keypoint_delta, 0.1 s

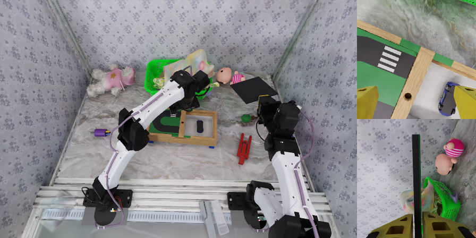R 326 593 497, 0 20 98, 14 97 -20, 6. L 15 711 539, -8 94 32, 96 -2 30, 74. Camera 869, -1 83 56, 100 1 0

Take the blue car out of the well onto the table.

R500500500501506499499495501 L548514461529501475512499530
